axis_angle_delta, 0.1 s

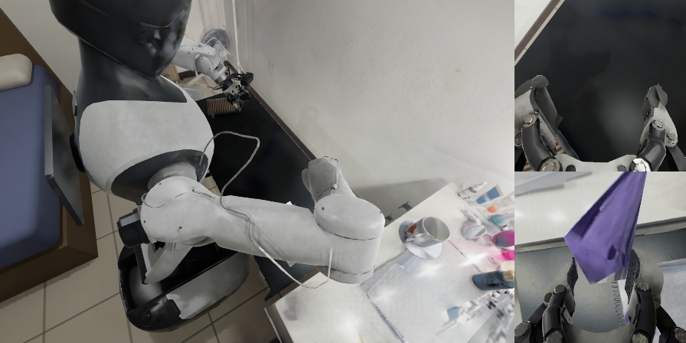R 382 -402 80, -1 -66 -75, -99 13 -9, 56. L 401 321 138, 42 -49 -76, -77 -64 -1, 95. Camera 39 -447 787, 29 49 -82, 87 -49 1

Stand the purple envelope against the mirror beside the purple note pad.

right position: -0.2 -7.2 0.3; rotation: -1.00 -0.08 -0.05 7.3; gripper: 5.1
left position: 0.0 0.0 0.0; rotation: 0.94 0.35 -0.04 0.1; gripper: 9.5
